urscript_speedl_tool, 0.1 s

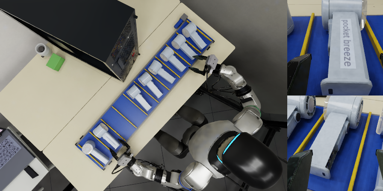R 251 777 213, -88 31 35, 37 2 93, 56. L -148 817 -214, -73 16 67, 68 0 74, 61. Camera 867, 0 100 6, 100 0 0

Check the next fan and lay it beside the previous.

speedl(in_tool([0.000, 0.000, 0.000, 0.00, 0.00, 0.00]), a=5) # right
rq_move(80) # right
speedl(in_tool([-0.001, 0.003, -0.004, -0.02, 0.02, 0.01]), a=5) # left
rq_move(191) # left
